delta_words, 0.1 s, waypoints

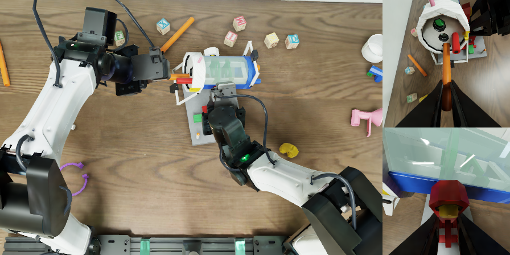R 93 755 327, -12 49 86, 99 -2 15, 27. L -69 686 354, 57 78 26, 9 26 -96, 15. Camera 856, 3 95 32, 100 -4 0

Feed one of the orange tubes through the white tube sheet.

R right 0 tipaway 0 close 27 L right 9 down 3 away 1 tipaway 0 close 15
